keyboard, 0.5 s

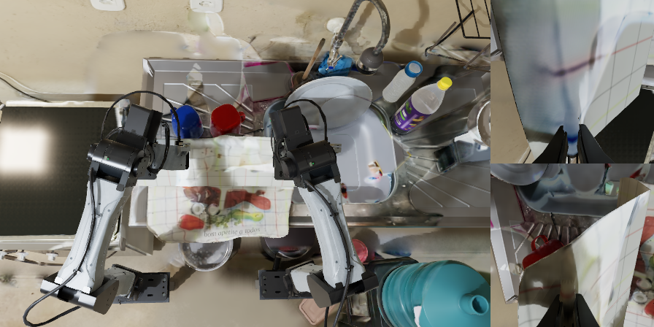R 151 848 294, 2 92 39, 1 39 -92, 9. L -166 859 292, -4 92 39, 1 39 -92, 9. Camera 1148, 7 95 30, 100 -7 0

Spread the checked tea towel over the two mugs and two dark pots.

R> d1 x9 L> x9
